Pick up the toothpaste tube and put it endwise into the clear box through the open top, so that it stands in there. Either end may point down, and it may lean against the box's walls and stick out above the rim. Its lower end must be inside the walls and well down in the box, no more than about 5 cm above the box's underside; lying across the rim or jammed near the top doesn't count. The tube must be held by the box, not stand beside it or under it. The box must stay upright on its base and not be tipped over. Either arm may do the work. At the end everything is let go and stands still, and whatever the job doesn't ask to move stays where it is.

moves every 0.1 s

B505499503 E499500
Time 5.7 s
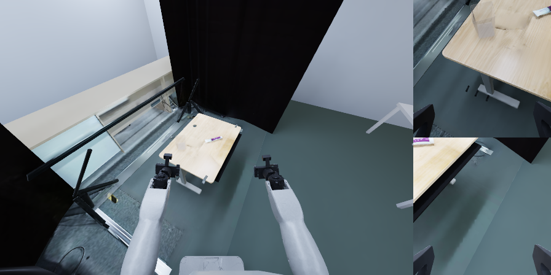C547 R588686357512561579598481500089e577654207 L441685359494560580599513498089e447654207 E500547

L501498501 B510498508
L501498502 B515497512
L501499501 B518496513
B519496514
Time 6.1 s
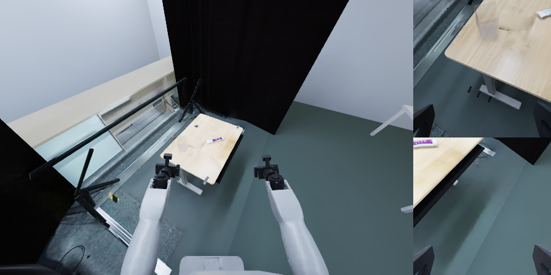C547 R588686357512561579598481500089e577654206 L441685359494560580599513498089e447654207 E500547

B519496514
B519496514
B519496514
B519495514
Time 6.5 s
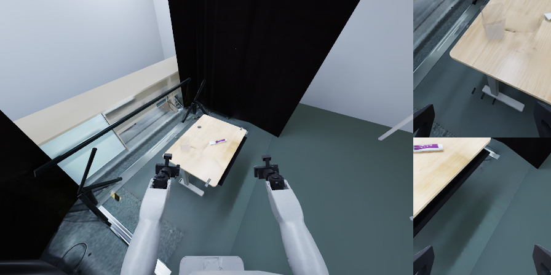C547 R588686357512561579598481500089e577654206 L441685359494560580599513498089e447654207 E500547

B519495513
B519495513
B519496513
B519496514
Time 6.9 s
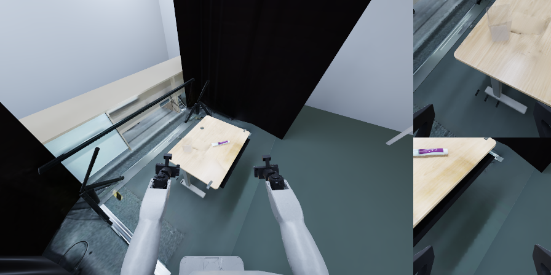C547 R588686357512561579598481500089e577654206 L441685359494560580599513498089e447654207 E500547

B519496514
B519496514
B519495514
B519495514
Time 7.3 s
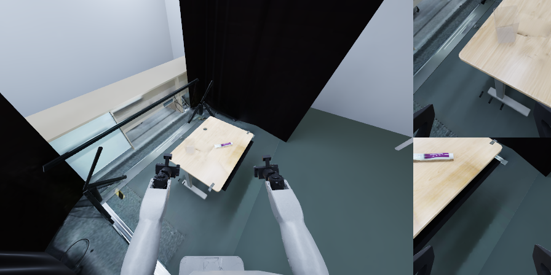C547 R588686357512561579598481500089e577654206 L441685359494560580599513498089e447654207 E500547

B519495514
B519496514
B519496514
B519496514
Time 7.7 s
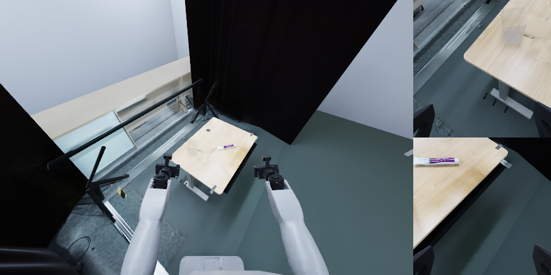C547 R588686357512561579598481500089e577654206 L441685359494560580599513498089e447654207 E500547

B519496514
B519495514
B519495514
B519495514
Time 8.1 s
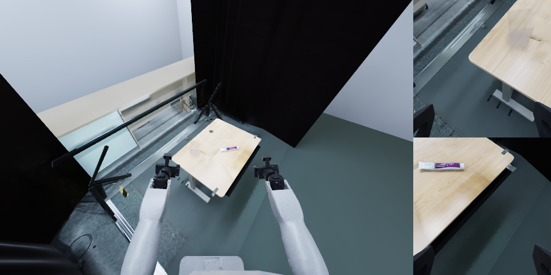C547 R588686357512561579598481500089e577654206 L441685359494560580599513498089e447654207 E500547

B519495514
B519496514
B519496513
B519496513
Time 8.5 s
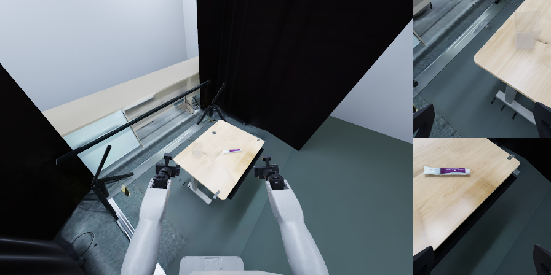C547 R588686357512561579598481500089e577654206 L441685359494560580599513498089e447654207 E500547

B519496514
B519496514
B519496514
B519496514
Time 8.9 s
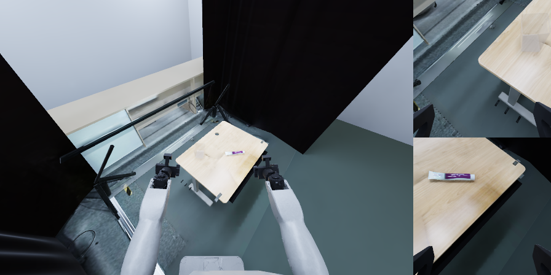C547 R588686357512561579598481500089e577654206 L441685359494560580599513498089e447654207 E500547

B519496514
B519496514
B519496514
B519496514
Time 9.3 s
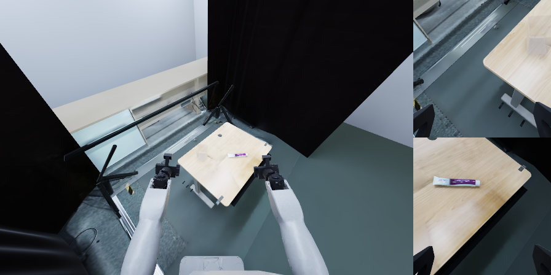C547 R588686357512561579598481500089e577654206 L441685359494560580599513498089e447654207 E500547

B519497513
B519497514
B520497514
B520497514
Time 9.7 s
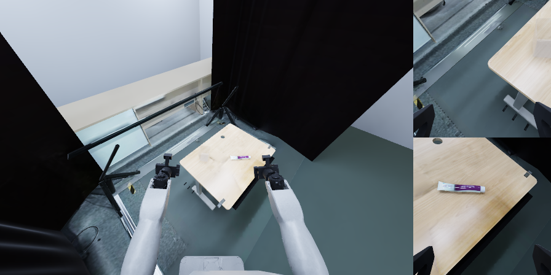C547 R588686357512561579598481500089e577654206 L441685359494560580599513498089e447654207 E500547

B520497514
B520497514
B519497514
B519497513
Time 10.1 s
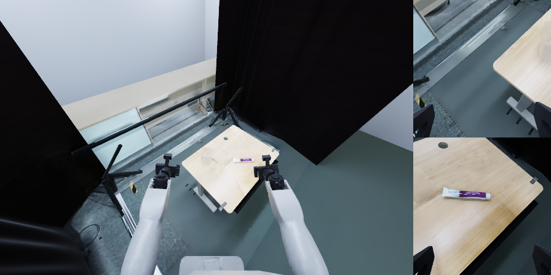C547 R588686357512561579598481500089e577654206 L441685359494560580599513498089e447654207 E500547

B519497513
B519497514
B520497514
B520497514
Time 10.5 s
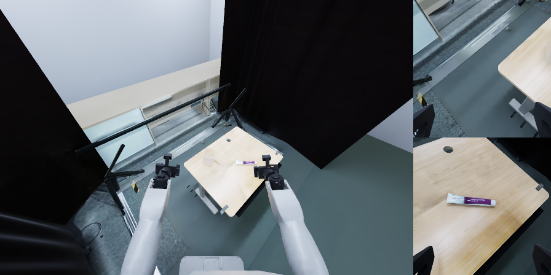C547 R588686357512561579598481500089e577654206 L441685359494560580599513498089e447654207 E500547

B520497514
B519497514
B519497514
B519497514
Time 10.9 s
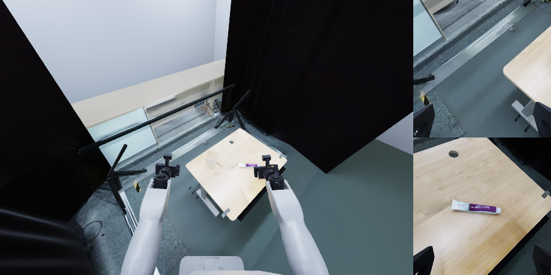C547 R588686357512561579598481500089e577654206 L441685359494560580599513498089e447654207 E500547

B519497514
B520497514
B520497514
B520497514
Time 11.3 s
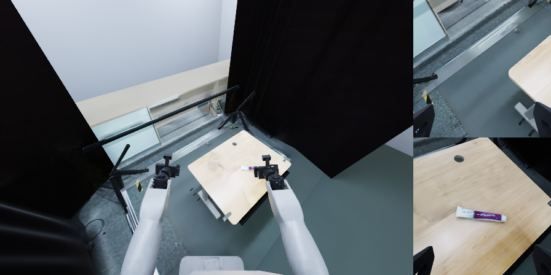C547 R588686357512561579598481500089e577654206 L441685359494560580599513498089e447654207 E500547

B519497513
B519497513
B519497514
B519497514
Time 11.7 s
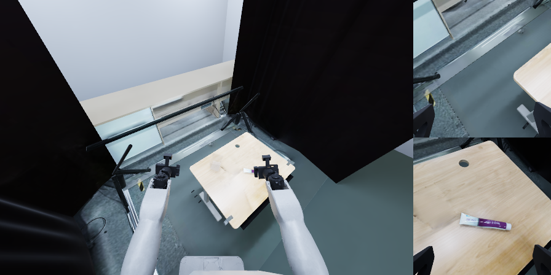C547 R588686357512561579598481500089e577654206 L441685359494560580599513498089e447654207 E500547

B520497514
B520497514
B520497514
B519497514
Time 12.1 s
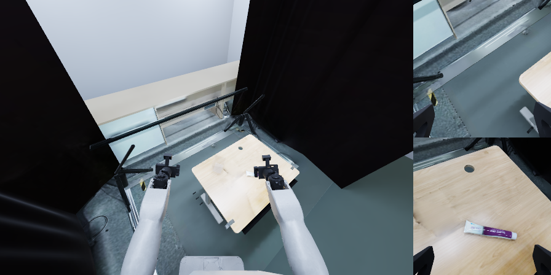C547 R588686357512561579598481500089e577654206 L441685359494560580599513498089e447654207 E500547

B519497514
B519497514
B519497514
B520497513
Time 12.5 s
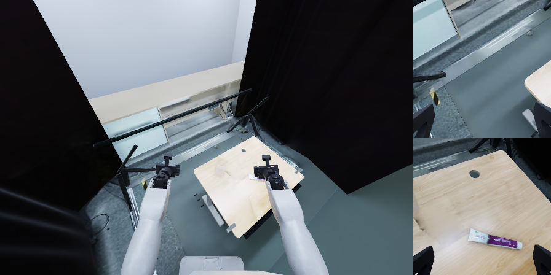C547 R588686357512561579598481500089e577654206 L441685359494560580599513498089e447654207 E500547

B520497514
B520497514
B519497514
B519497514
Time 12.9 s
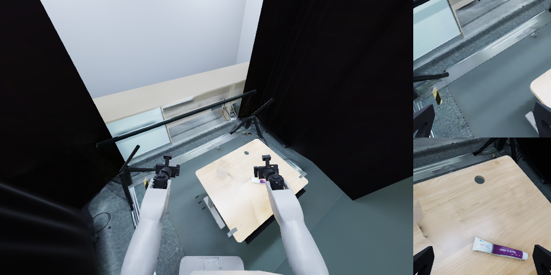C547 R588686357512561579598481500089e577654206 L441685359494560580599513498089e447654207 E500547

B519497514
B519497514
B520497514
B520496514
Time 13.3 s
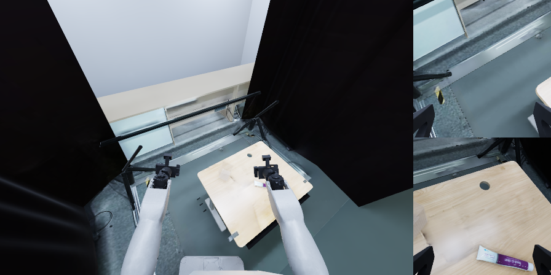C547 R588686357512561579598481500089e577654206 L441685359494560580599513498089e447654207 E500547

B520496514
B520496514
B519497514
B519497514
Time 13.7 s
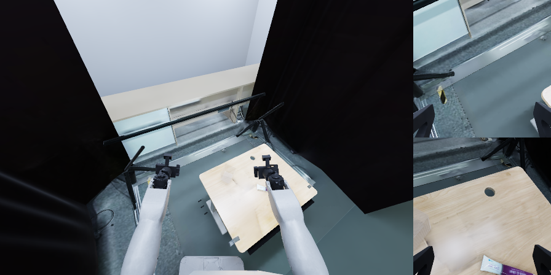C547 R588686357512561579598481500089e577654206 L441685359494560580599513498089e447654207 E500547

B519497513
B519497513
B520497514
B520497514
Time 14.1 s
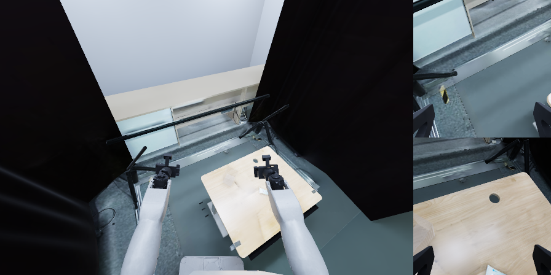C547 R588686357512561579598481500089e577654206 L441685359494560580599513498089e447654207 E500547

B520497514
B520496514
B519496514
B519496514
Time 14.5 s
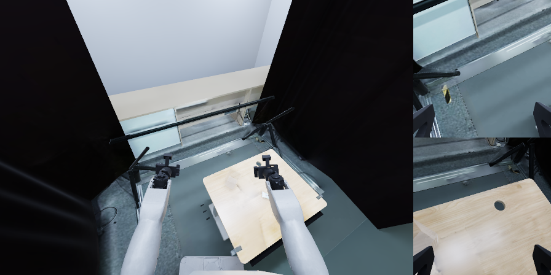C547 R588686357512561579598481500089e577654206 L441685359494560580599513498089e447654207 E500547

B519497514
B519497514
B520497514
B520497514
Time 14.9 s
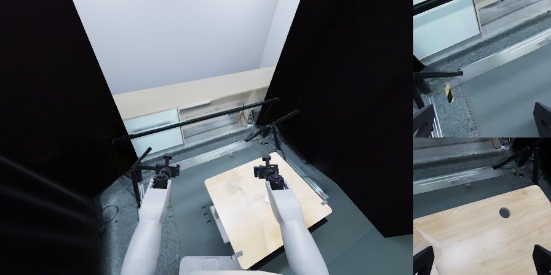C547 R588686357512561579598481500089e577654206 L441685359494560580599513498089e447654207 E500547

B520496514
B520496514
B519496514
B519497514
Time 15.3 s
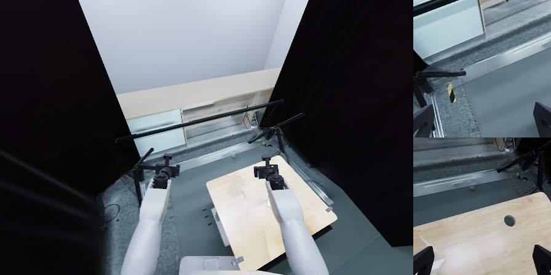C547 R588686357512561579598481500089e577654206 L441685359494560580599513498089e447654207 E500547

B519497514
B519497514
B520497514
B520496514
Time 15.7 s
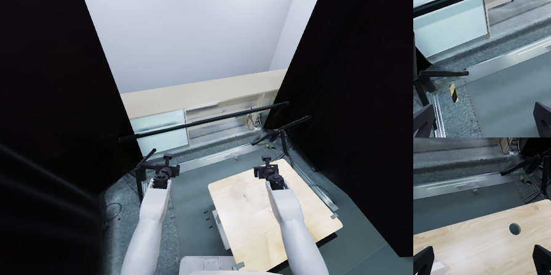C547 R588686357512561579598481500089e577654206 L441685359494560580599513498089e447654207 E500547

B520496514
B515497509
B510498505
B505499502
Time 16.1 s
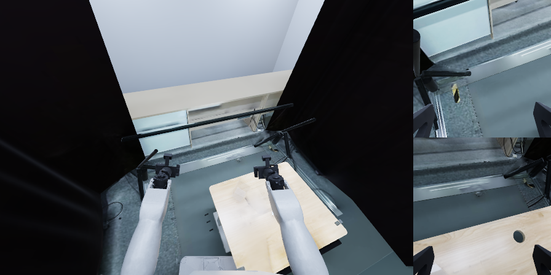C547 R588686357512561579598481500089e577654206 L441685359494560580599513498089e447654207 E500547

hold
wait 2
R500501500e501500500
R499504501500497499500e504499501
R499508502499494498500e509499502
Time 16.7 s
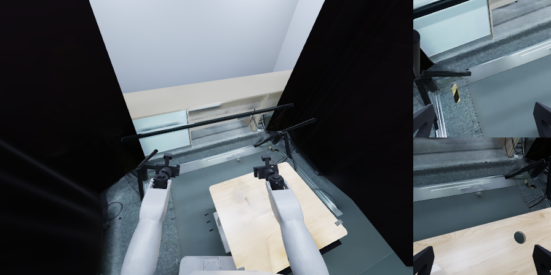C547 R587687357510561579598481502089e578654206 L441685359494560580599513498089e447654207 E500547

R499513502498492497500e515498503
R501517501497490496500e520497503
R502519501497488495500e523496504
R504523500496486493500e527495505
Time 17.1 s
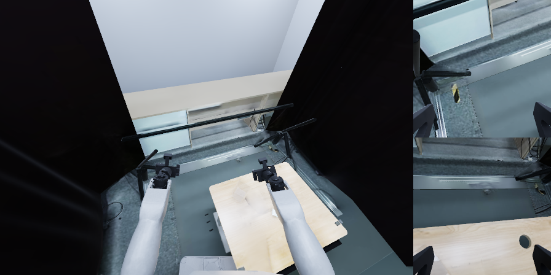C547 R586695357501564577595477518089e585653207 L441685359494560580599513498089e447654207 E500547

R507527496494484493500e529494506
R511531493493483493500e531492506
R515533489492483492500e533491506
R521535484490482491500e535489506
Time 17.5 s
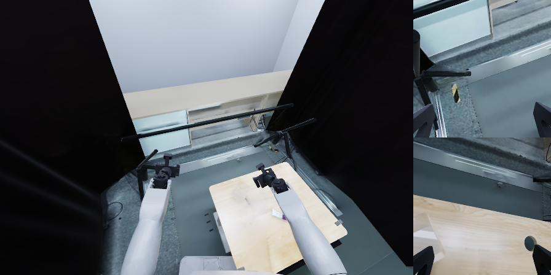C547 R588708352488573568585472545089e597650209 L441685359494560580599513498089e447654207 E500547

R525536479488482491500e535488506
R532536475487483491500e535486506
R538535471486483491500e535485506
R543532468485484491500e533484506
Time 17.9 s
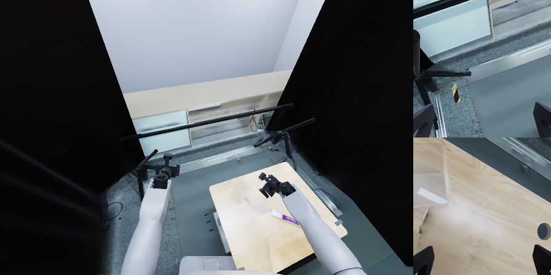C547 R598723340481586548567476570089e610645211 L441685359494560580599513498089e447654207 E500547

R548529466484485491500e531484506
R549525464484486491500e530484505
R551520464485488491500e528484504
R550515465486490492500e525484503
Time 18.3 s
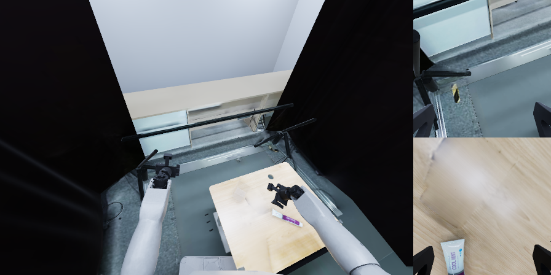C547 R615734325484596523549487586089e620639212 L441685359494560580599513498089e447654207 E500547

R548511468486492493500e522486503
R543507471488493493500e518487504
R535503478490495494500e515489503
R526501483492496496500e511492502
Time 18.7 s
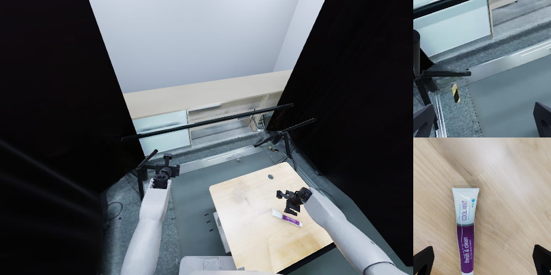C547 R630737313491599505541499591089e627634213 L441685359494560580599513498089e447654207 E500547

R517500491496498498500e506495501
R508499498e503498500
R502500499
hold
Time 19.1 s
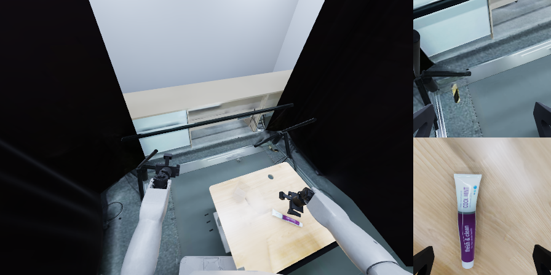C547 R634736312492600503540500592089e628633214 L441685359494560580599513498089e447654207 E500547

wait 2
R501514493499501498494
R501527486498502496494
R499534483497502496500
R495535486497502497492
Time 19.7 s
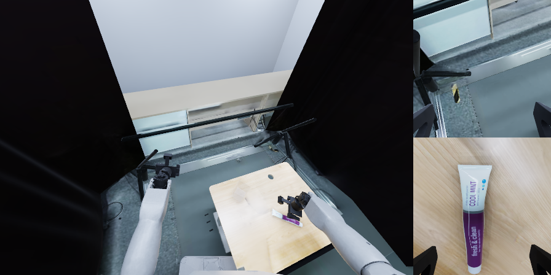C547 R635746306497600500541501591081e625636214 L441685359494560580599513498089e447654207 E500547

R498536489498502496494
R499528496500501497500
R497524499500501498494
R498522501500500498494
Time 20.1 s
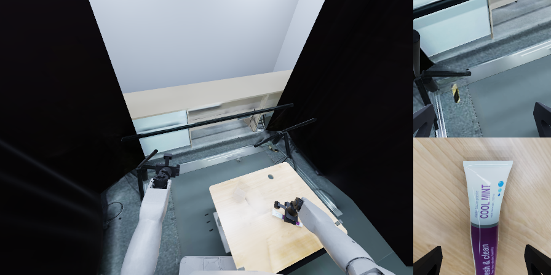C547 R635758303501600499543501590072e619639217 L441685359494560580599513498089e447654207 E500547

R500519503
R497515503500500499500
R498512503
R498510503
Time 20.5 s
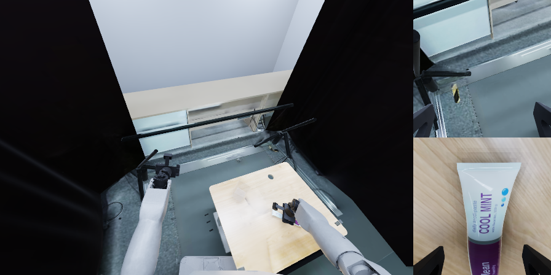C547 R635764303503600498543501590070e615641222 L441685359494560580599513498089e447654207 E500547

R499508503
R499507503
R499507503
R499507502
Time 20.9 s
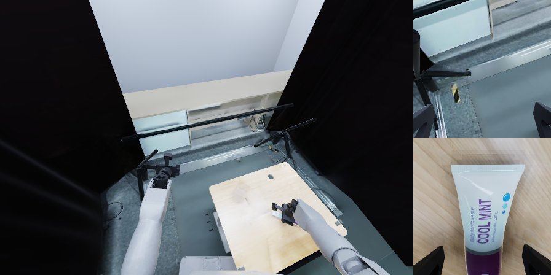C547 R635767303503600498543500590070e613642224 L441685359494560580599513498089e447654207 E500547

R499507503
R499504502500500499494
R498501503500500499494
R499500502500500500489
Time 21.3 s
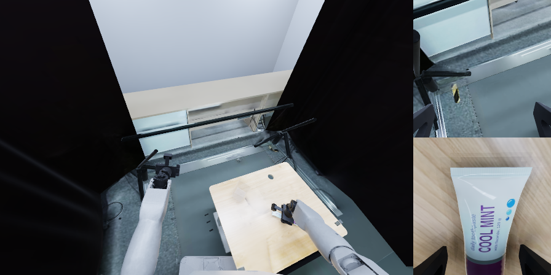C547 R635769303503600498543501590062e611642226 L441685359494560580599513498089e447654207 E500547

R499499502500500500489
R499499503500500500489
R500500502500500500489
R499500502500500500489
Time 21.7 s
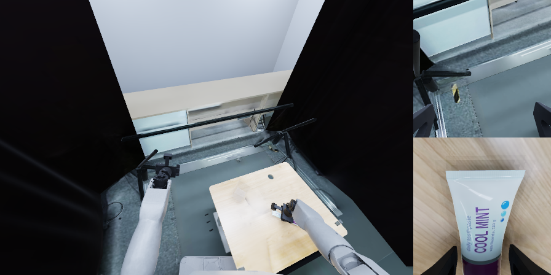C547 R634769304503600498543500590044e611642227 L441685359494560580599513498089e447654207 E500547

R500500500500500500489
R500500499500500500489
R500500499500500500489
R500500500500500500494
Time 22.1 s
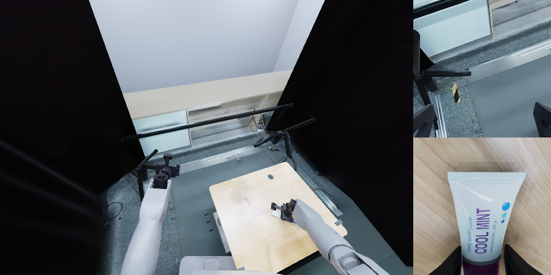C547 R634769304503600498543500590038e611642227 L441685359494560580599513498089e447654207 E500547

R501500500500500500494
R501500500500500500494
R500500500500500500505
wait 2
R500486500501500501500
R499473500501500502500
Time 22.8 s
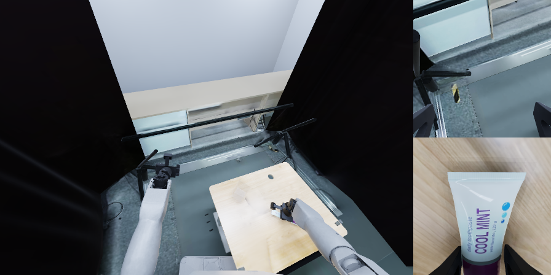C547 R632766305501600499542501591038e613641224 L441685359494560580599513498089e447654207 E500547

R501467499504503507500
R508468497506507510500
R507471495506509511500
R502475493506510511500
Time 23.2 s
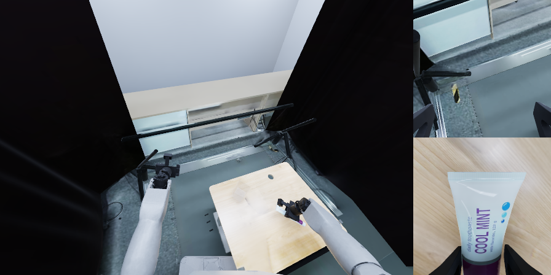C547 R634752305488599508553499585038e620639213 L441685359494560580599513498089e447654207 E500547

R498475496507511511500
R496476496507511511500
R497478496508511511500
R498478496508512511500
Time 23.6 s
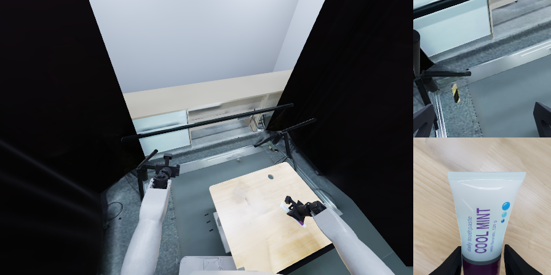C547 R634742306475594522566499575038e622638202 L441685359494560580599513498089e447654207 E500547

R496478496509512510500
R494479496509511510500
R490481498509511510500
R489481501510512509500
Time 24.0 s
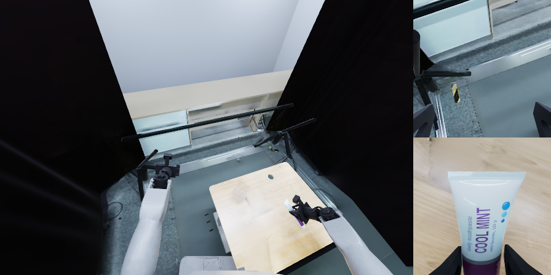C547 R634732306469586540578499562038e619639192 L441685359494560580599513498089e447654207 E500547

R479481510510510508500
R469484515509509507500
R470488515507507506500
R469487519507506506500
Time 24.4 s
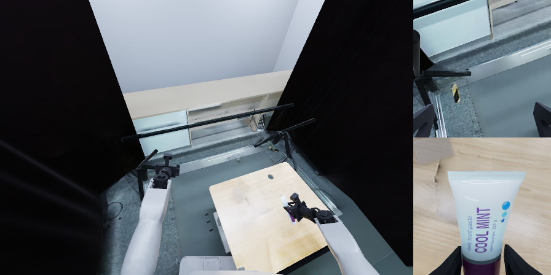C547 R623727311467578553585500553038e610642187 L441685359494560580599513498089e447654207 E500547

R472487521507507504500
R472486523507507504500
R468486524507506505500
R467488524507506505500
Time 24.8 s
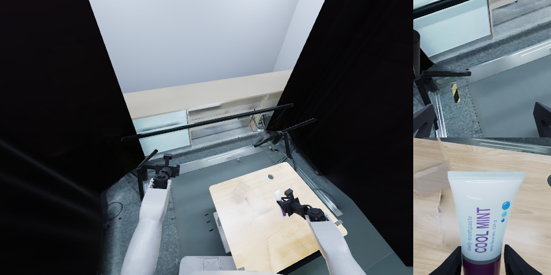C547 R614723319469572562589499545038e601646187 L441685359494560580599513498089e447654207 E500547

R470488523506506504500
R480491516504504503500
R484492514504503502500
R486493512504503501500
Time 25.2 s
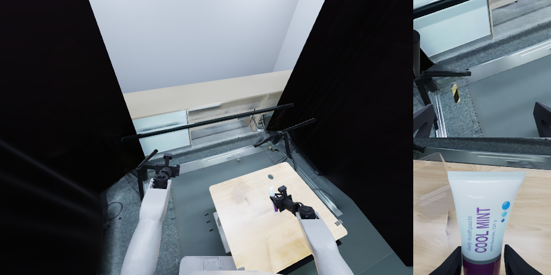C547 R605721324471568567592500540038e594649188 L441685359494560580599513498089e447654207 E500547

R487492513504503501500
R486493512503502502500
R489494510503501502500
R492494508
